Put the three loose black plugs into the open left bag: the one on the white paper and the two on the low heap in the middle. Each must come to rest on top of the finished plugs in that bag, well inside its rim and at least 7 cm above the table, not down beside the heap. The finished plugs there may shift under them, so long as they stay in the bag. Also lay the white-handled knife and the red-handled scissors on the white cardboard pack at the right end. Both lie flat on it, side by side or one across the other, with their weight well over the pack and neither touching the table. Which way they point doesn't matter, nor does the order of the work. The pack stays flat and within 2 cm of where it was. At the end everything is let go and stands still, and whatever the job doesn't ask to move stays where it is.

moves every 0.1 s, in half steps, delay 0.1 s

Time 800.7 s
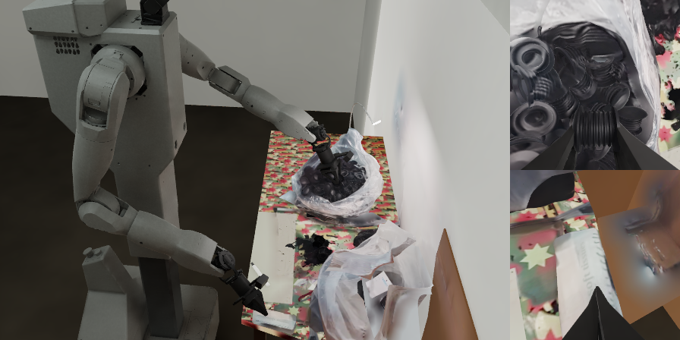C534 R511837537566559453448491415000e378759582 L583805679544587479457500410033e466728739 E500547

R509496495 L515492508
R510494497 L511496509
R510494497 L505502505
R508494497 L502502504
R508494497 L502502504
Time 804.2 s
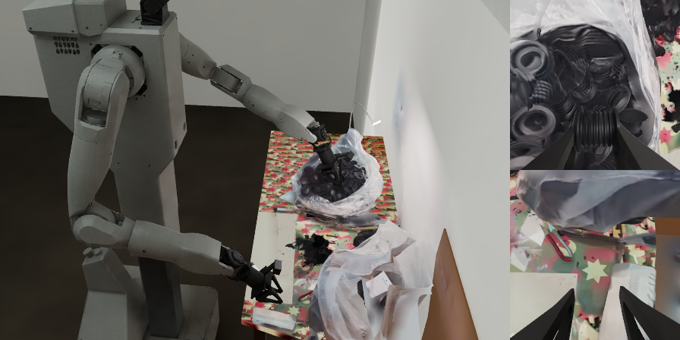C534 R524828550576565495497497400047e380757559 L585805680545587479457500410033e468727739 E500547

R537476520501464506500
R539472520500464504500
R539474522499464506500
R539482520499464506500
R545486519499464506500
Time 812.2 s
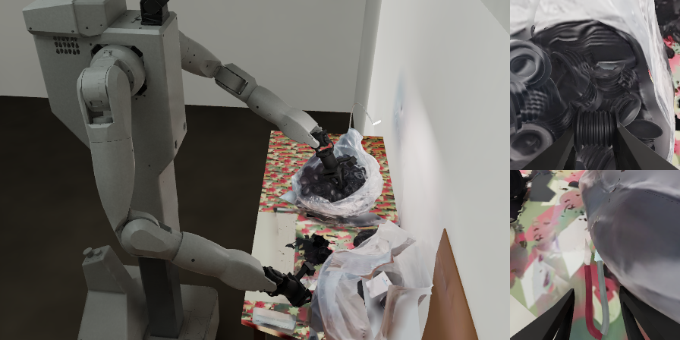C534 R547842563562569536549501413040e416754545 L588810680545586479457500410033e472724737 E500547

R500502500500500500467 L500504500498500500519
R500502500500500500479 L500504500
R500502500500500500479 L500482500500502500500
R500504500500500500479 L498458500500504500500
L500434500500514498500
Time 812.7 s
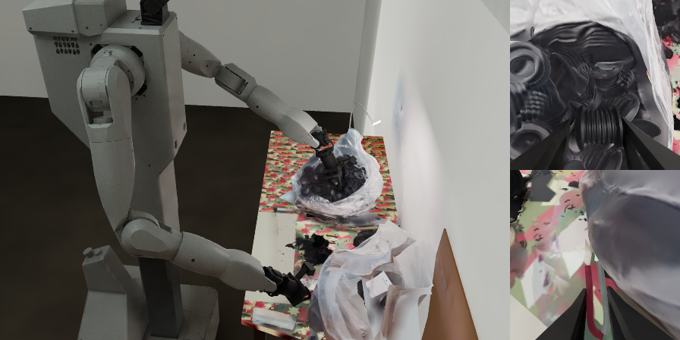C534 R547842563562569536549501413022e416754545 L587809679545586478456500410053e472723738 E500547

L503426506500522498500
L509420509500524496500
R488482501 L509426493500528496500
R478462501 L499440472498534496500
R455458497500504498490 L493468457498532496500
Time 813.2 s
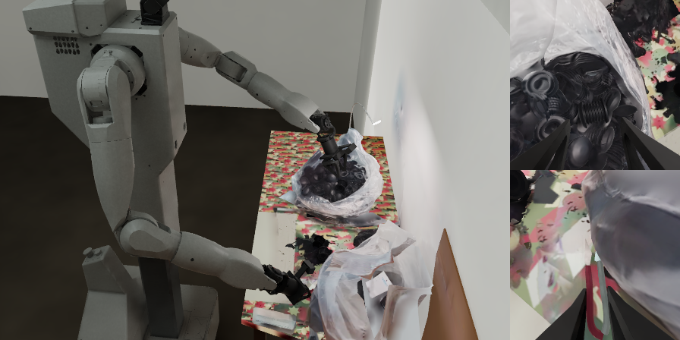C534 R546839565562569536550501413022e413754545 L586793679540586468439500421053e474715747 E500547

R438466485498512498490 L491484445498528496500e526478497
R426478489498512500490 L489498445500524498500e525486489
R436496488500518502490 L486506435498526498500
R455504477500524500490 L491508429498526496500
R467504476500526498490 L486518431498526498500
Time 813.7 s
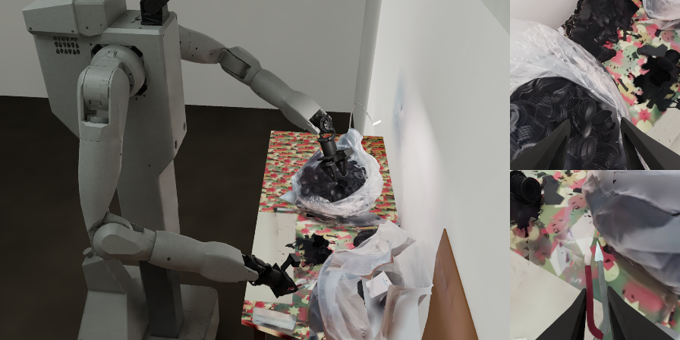C534 R534831560567569527539499408022e396754542 L582792666532585459421500438053e479711745 E500547

R470504483500524498490 L487518429498524498500
R470504485500524498490 L487520429498524498500
R468508484500526498490 L485524429498526498500
R465510480498526498490 L483524425496526498500
R466510482498526498490 L485522425498526498500
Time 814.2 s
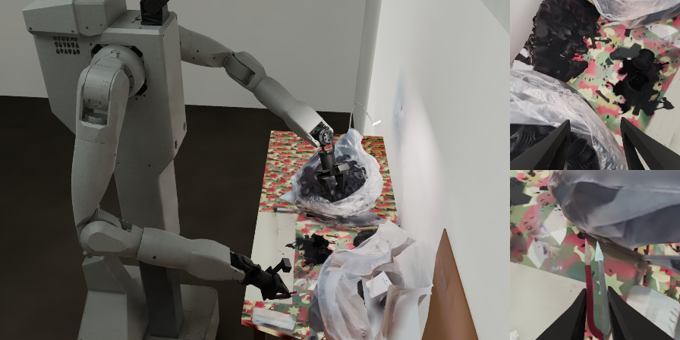C534 R528830553573567509516495401022e386756549 L577798649523584451409500458053e484712737 E500547

R468508482500526498490 L485522427498524500500
R470506481500526498490 L485522425498524500500e518522446
R469506480500526500490 L485522423498526498500e515524442
R470506481500526500490 L481526424496526498500
R470506481498526498490 L477530424496526500500
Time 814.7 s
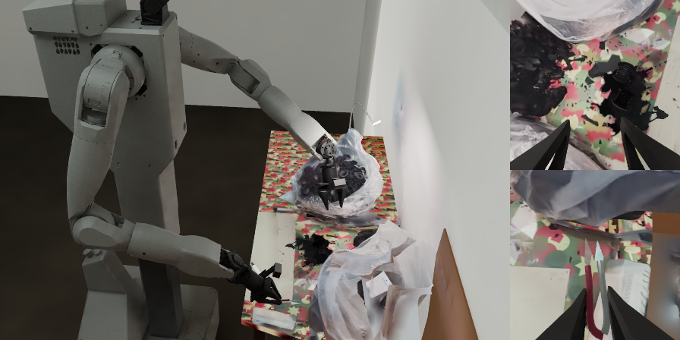C534 R521830546574566490493493401022e379757558 L574803633513583446402501479053e489715725 E500547

R470506481498526498490 L479530428498526500500
R470508481500526498490 L483526425498524500500
R471508479500526498490 L486536437498518500500
R476506483500522498490 L496536450498512498500
R480506488500518500490 L498538466500508500500
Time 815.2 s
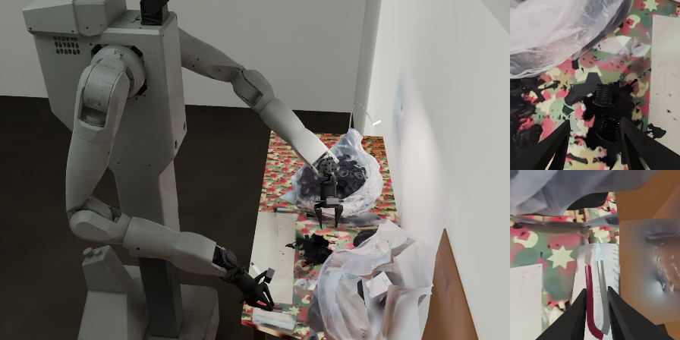C534 R515831539571565472471490405022e375758568 L568812617502582443400500498053e492719710 E500547

R485506490500514500490 L493538477500506502500
R489504491500512498490 L498528482
R491512495500508498490 L497524488
R494520497 L495524493
R496524498 L496524497
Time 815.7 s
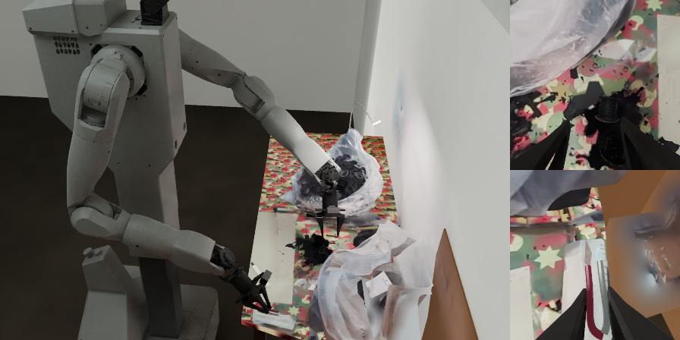C534 R512831537568564465462490408022e375758573 L569818612500582443400501501053e492721701 E500547

R496522497 L496520497
R500518498500502500490 L495516491
R502516496 L497518492
R504516500500504500490 L497518494
R504508500 L496512497
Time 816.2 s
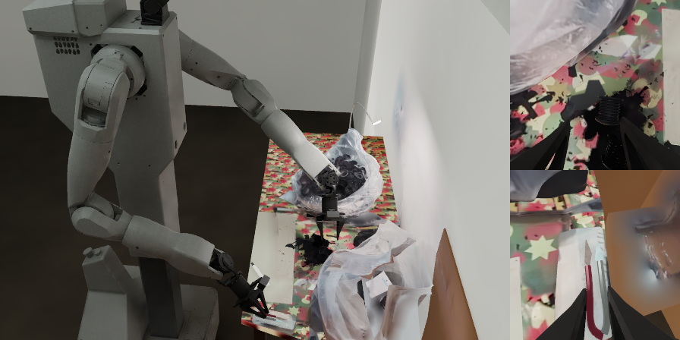C534 R510836536567565464461490409022e375758573 L569822612500582443400501500053e492722697 E500547

R504504500 L496506497
R504502498 L498504498
R504500498
R504500498
R504500498
R504502498
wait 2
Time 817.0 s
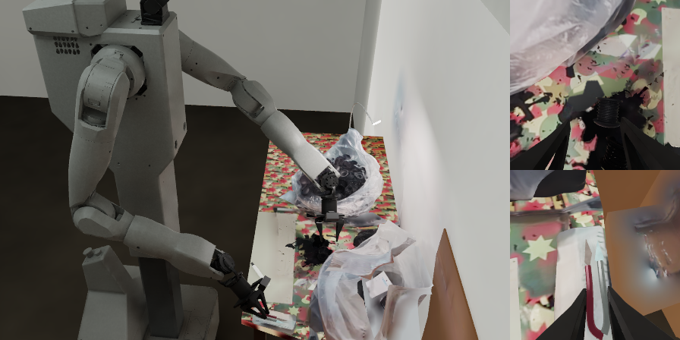C534 R511836536567565463460490409022e376758574 L568822611500582443400500501053e491723696 E500547

hold
hold
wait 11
R500506498 L498508500500502500515
R500508498500498500490 L494512499500502500515
R500510498 L492514497502500500508
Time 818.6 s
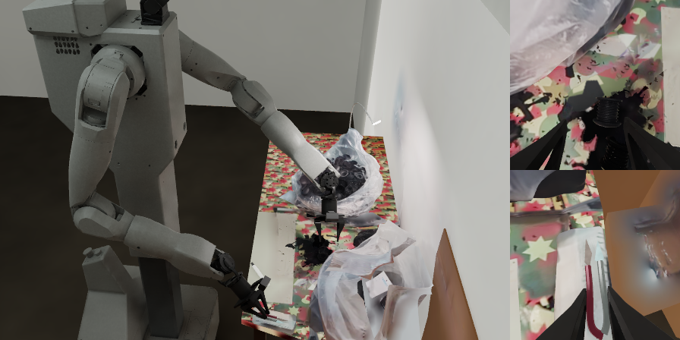C534 R511837536567565463459490409022e376758574 L568823611499582443400500502063e491723696 E500547

R502508500 L489516495
R504508502 L490516497
R504508500 L492514497
R504506500 L493514495
R502504502 L493516495
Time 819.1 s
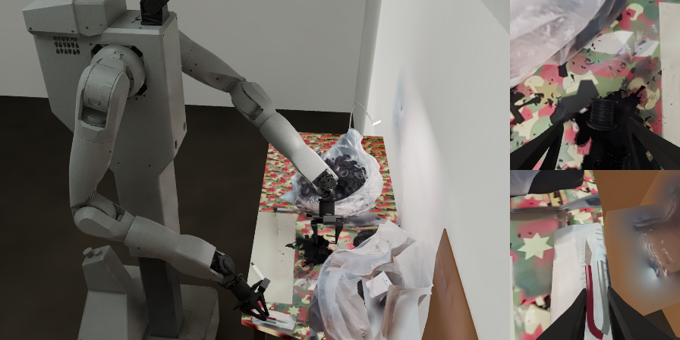C534 R511838536567565463459490409022e377759574 L566825611499583444400500502067e490724695 E500547

R502502502 L493516495
L494518497500500498500
L494518499
L496516498
L496518497
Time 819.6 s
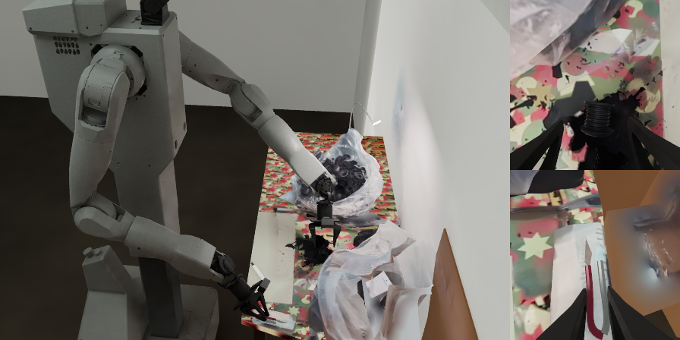C534 R511838536567565463459490409022e377759574 L564828610499583444400501502067e489725694 E500547

L497518494
L497516494
L498518496
L500518498
L500518498
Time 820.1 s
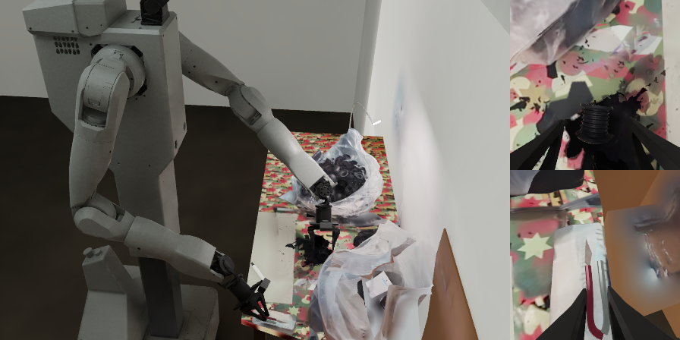C534 R511838536567565463459490409022e377759574 L564831609499583444400501502067e489727691 E500547

L500518496
L499518494
L499516494
L499518494
L500518496
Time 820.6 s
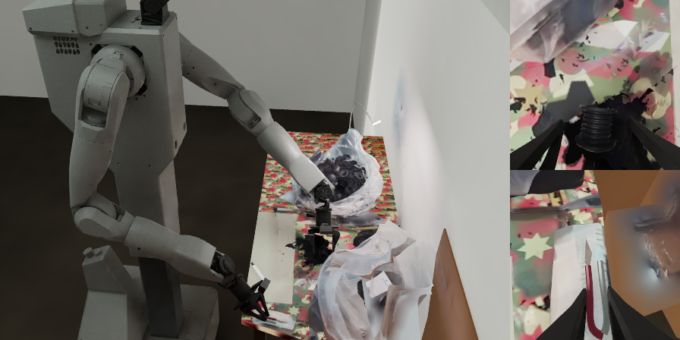C534 R511838536567565463459490409022e377759574 L564835608500583444400501502067e488728686 E500547

L498518496
L496512497
L498506498
hold
hold
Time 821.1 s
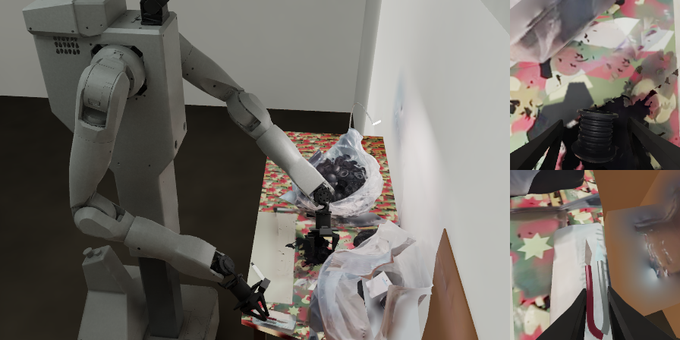C534 R511838536567565463459490409022e377759574 L564837608500583444400501502067e487728683 E500547

hold
hold
L502504502
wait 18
R500504500500500500514 L500504500502500500460
R500504500500500500511 L500502500502500500460
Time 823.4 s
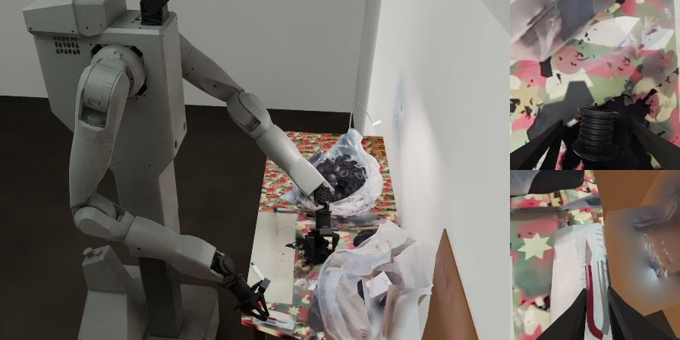C534 R511838536567565463459490409022e377759574 L564837608500583444400501502060e487728683 E500547

R500504500500500500509 L498504498500502500460
L500504500500500500467
L500504500502500500469
L500502498500500500469
L500504502500500500469
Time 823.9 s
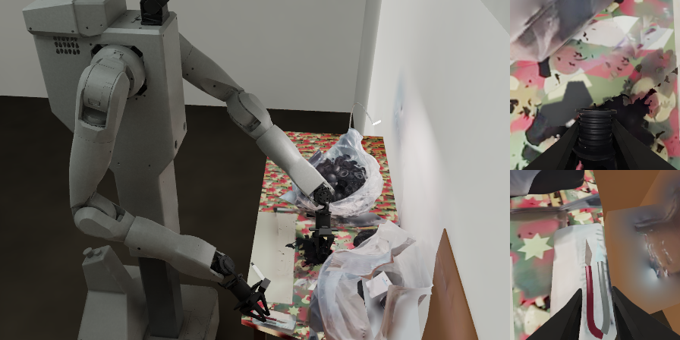C534 R511838536567564463459490409031e376758573 L563837608500583444400501502031e487728683 E500547

R500482500500498500500 L500492500
R500464500500494500500 L500478500
R500458500500480500500 L502456502500492500490
R494472499500468504500 L507444509502484500490
R485482494501462508500 L511436525502478500490
R485482490499462508500 L512438535504474498490
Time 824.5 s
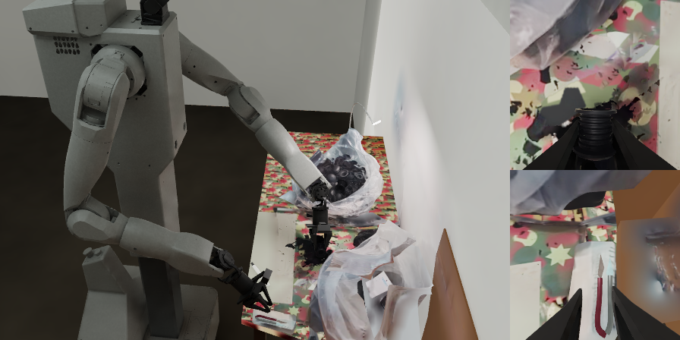C534 R513830539572565476476492403031e373757565 L561829607502584445400500496031e488727695 E500547

R490484499499462506500 L504452552504474500490
R493490511499462506500 L499464563504476502490
R492498521499462508500 L499470573504474502490
R493502523497462508500 L493478577504474502490e461510579
R496500521497462506500 L489480578504474502490e458512573
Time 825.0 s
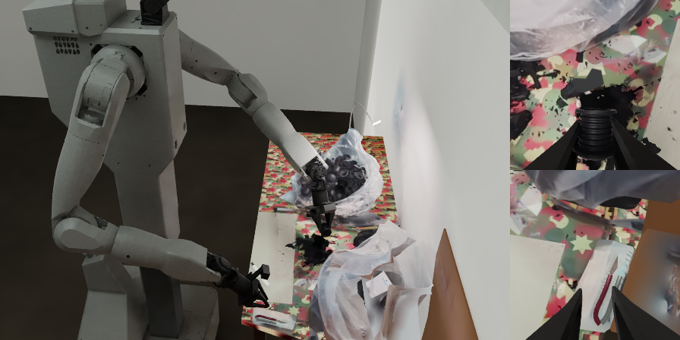C534 R511827543571570502511492401031e370751546 L565815618516585450404502473031e486724715 E500547

R500496516497464504500 L489484578504474502490
R504496503498478502500 L488496548502486504490
R503498508498478502500 L494490547502486502490
R499500524498468504500 L496478555502480502490
R498502516498478504500 L496478535498486500490
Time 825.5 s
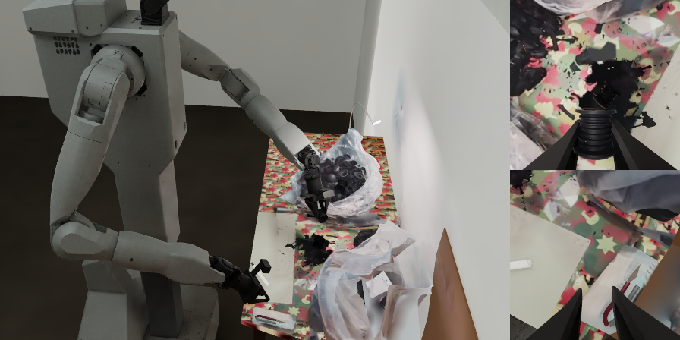C534 R510826549565573521538493408031e373747533 L562811633523587456410501456031e478725729 E500547

R504496502496480502500 L500488554502484502490
R503498512496470502500 L500484566504478502490
R499500512498476502500 L497482539500484502490
R506498503496478502500 L492490547502486502490
R502498516497470504500 L493486561504478503490
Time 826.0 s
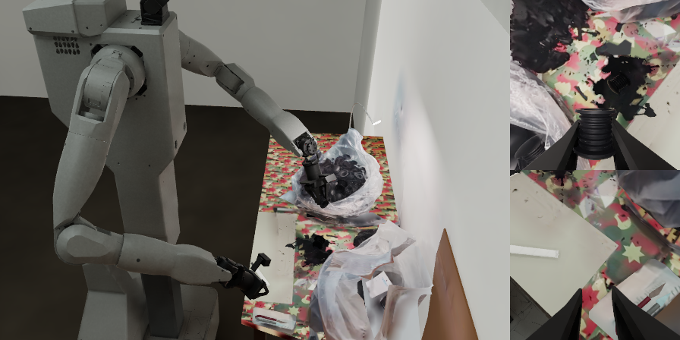C534 R509826554556575534558494419031e379743524 L564803645529587460418501443031e473723738 E500547

R504498514496478502500 L490488537500486502490
R511494505496480500500 L496488549502486502490e486486536
R502498518496468502500 L494486563504478503490e483484540
R501500512498478502500 L499482542502486502490
R511496505496480500500 L504480550502484500490
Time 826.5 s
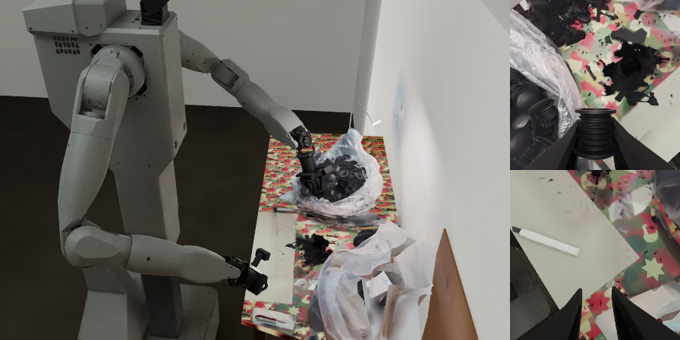C534 R508825560543578546577495436031e386740517 L561800656532589467428500431031e468722745 E500547

R504498516496470502500 L501476562502478502490
R502500514496476502500 L499480540502486500490e491482529
R513492508496478498500 L490492548504486503490e492476533
R506498517494470501500 L493484561502480504490
R504500514496478502500 L511472543500484498490
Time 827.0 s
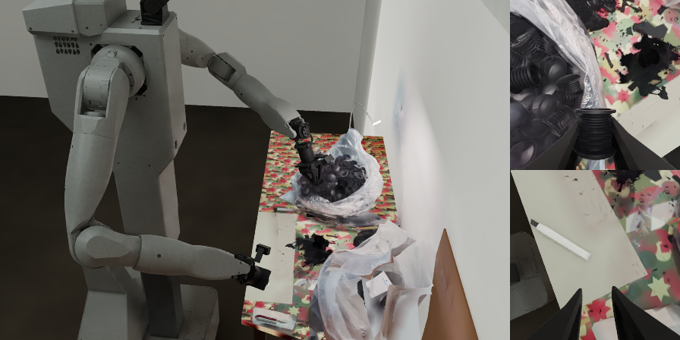C534 R507825564531580551589495455031e393739514 L560795667534590474439500421031e464718752 E500547

R512494513498480500500 L500484550502484502490
R503496522496470502500 L495484561502478504490e490472533
R503498526494462503500 L494488567500476504490e488468538
R511494525494462501500 L496502581504476503490
R513492525494464499500 L513516573504476498490
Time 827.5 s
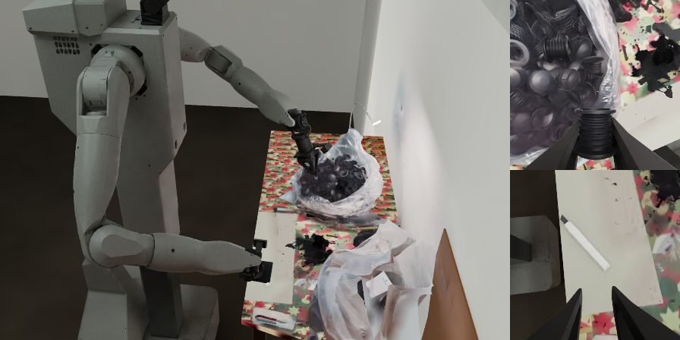C534 R505825570513583555598497482031e402738513 L559791680536591481453500411031e461714759 E500547

R511492527496464498500 L501548554502480502490
R508494531496462500500 L494568531500488504490e502506498
R506498534494462501500 L487578512500496504490e507510491
R510496533494462499500 L498552502
R510492533496462498500 L516524500
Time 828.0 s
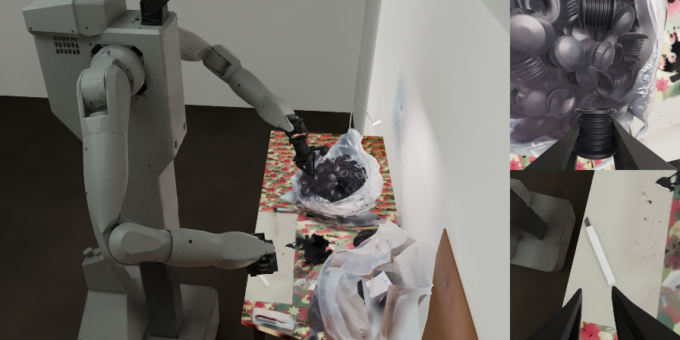C534 R505824576493586551599498516031e414737514 L558804691536592487464501407031e459714760 E500547

R510494533496464498500 L514508498
R508496533496464498500 L506506497
R506516532496472498500 L504502500e510490503
R505532528498480498500 L504502500e513488505
R499540524498486500500 L508496503
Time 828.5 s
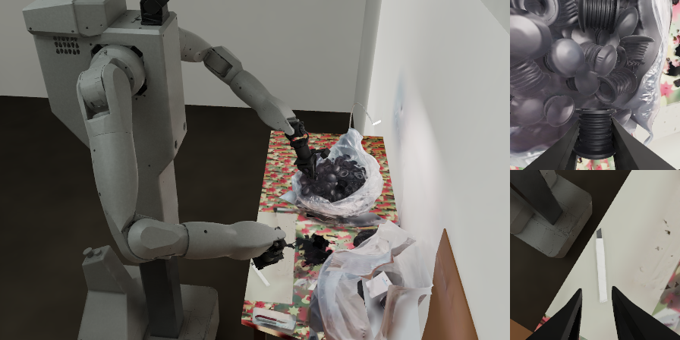C534 R506824583480588543589499545031e423738518 L559806690537592487464501407031e460714759 E500547

R496532519500492500500 L513492507
R498526514 L504500503
R499522508 L496508500
R501520506 L496508498
R499520506 Le511488505
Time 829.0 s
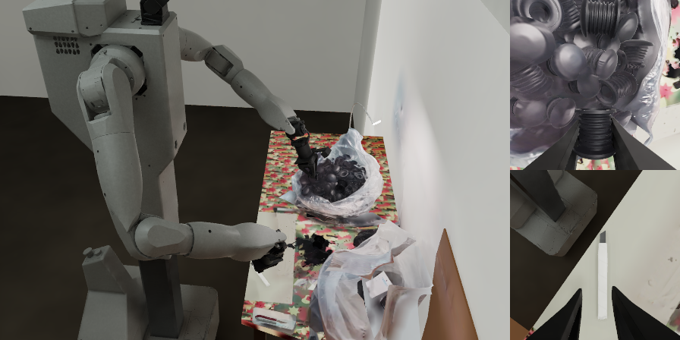C534 R505831585477588540587500550031e426740522 L560805691538592487464502407031e461713759 E500547

R499520510 Le513486505
R497520510 L508494503
R497520508 L508496503
R499514506 L496508500
R499510506 L492512499
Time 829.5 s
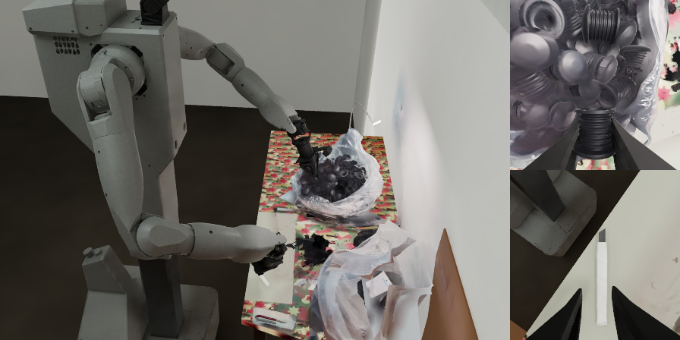C534 R505834586477589540587500550031e426741524 L562804690539591486464501407031e462711760 E500547

R499506506 L496508498
R499506506 L498504498
R499506506
R499506506
R498504504 L500504502
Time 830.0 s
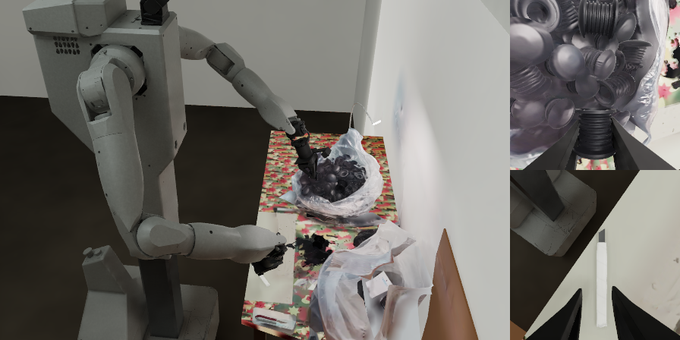C534 R505834586477588541587500549031e426741524 L560805690538592486464501407031e462711760 E500547

R498504502
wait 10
R500504498
hold
hold
hold
hold
hold
hold
R502510502500500500507 L502508502
R502514504500498500507 L504512503
R502516504 L504512503
R505514505 L504512500
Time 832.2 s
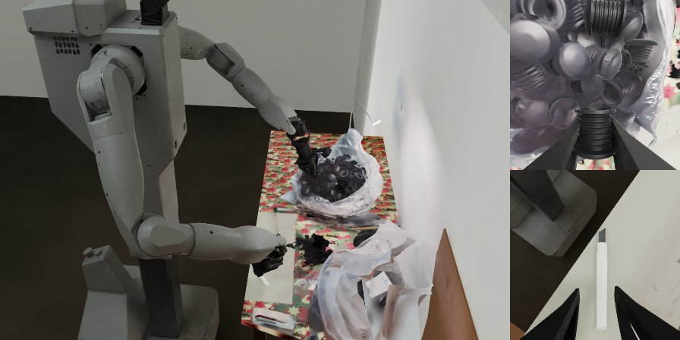C534 R504836587477588541587500550036e427742525 L561806692538592487465502406031e462711760 E500547

R507514507 L503514496
R507512505 L501512494
R507512505 L500512496
R509512505 L500514496e510498497
R508512503 L500514496e510496499
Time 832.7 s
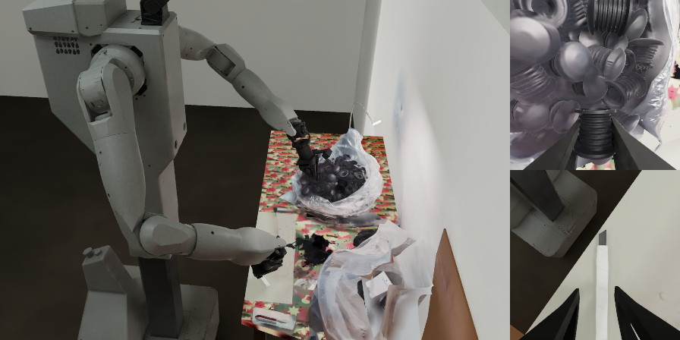C534 R504839588476588541586500550037e427743527 L562808692538592487465502406031e463712759 E500547

R506514503 L502510496
R506514503 L509504495
R506512503 L505506495
R504508503 L499512494
R506508501 L500516496
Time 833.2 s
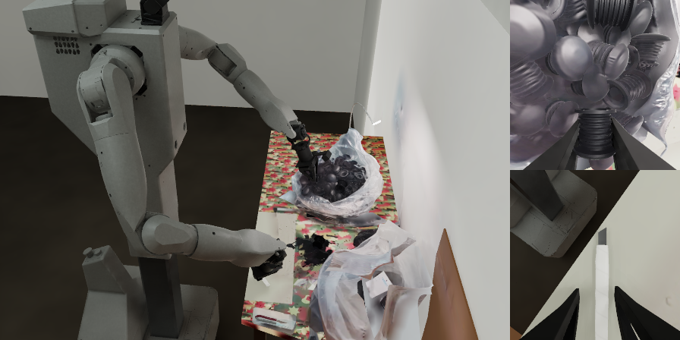C534 R504842588476588541587500550037e428743529 L562810692538592487465502406031e464711758 E500547

R506508501 L500518496
R506510499 L497518494
R500500500 L500500500
R500500500500500500500 L500500500
hold
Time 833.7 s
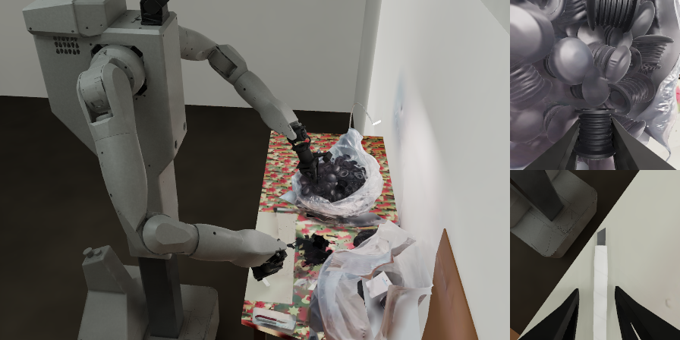C534 R505842589476588541586500551037e429744530 L562811692538591487465502406031e465712758 E500547

L498506498
L496510497
L495514495
L498518496
L498518496
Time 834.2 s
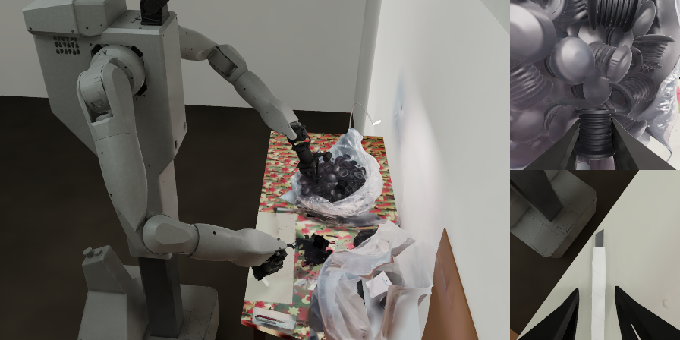C534 R505842589477588541586499551037e429744530 L563812693539591487465502406031e465712758 E500547

L497518492
L497518492
L497518494
L495520495
L495520495
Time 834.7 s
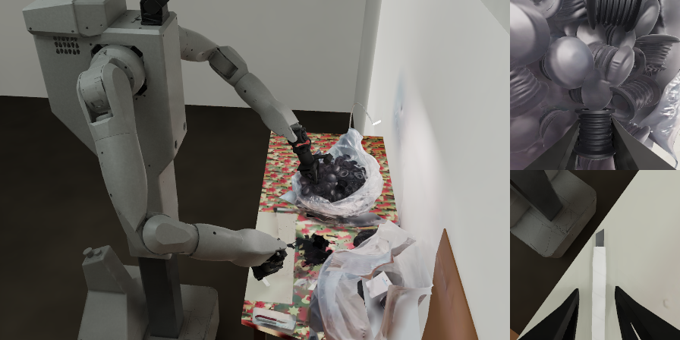C534 R505842589477588541586499551037e429744530 L563814692539591487465502406031e465713756 E500547

L495520495
L495520493
L495522493
L500500500
L500500500
